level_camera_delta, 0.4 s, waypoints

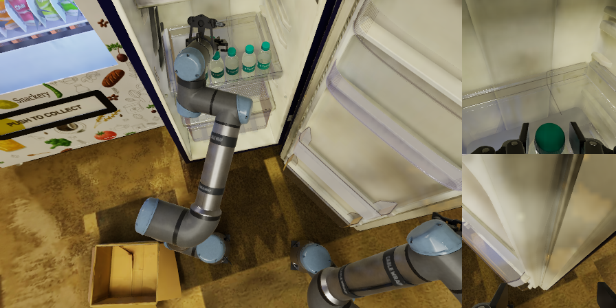R 528 763 66, 5 87 49, 99 0 -10, 87. L -104 813 675, 11 62 77, 99 1 -15, 43. Camera 1490, -4 95 30, 100 5 0

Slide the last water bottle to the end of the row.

R500500500500500500501 L501499500502434504499
